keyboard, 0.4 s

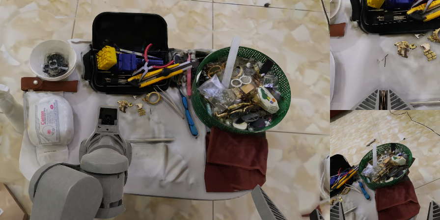R 255 613 70, -4 63 78, 90 37 -25, 119. L -76 823 248, -8 88 47, 100 9 0, 8. Camera 849, 7 93 36, 100 -7 0

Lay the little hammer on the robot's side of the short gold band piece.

L> f2 x4
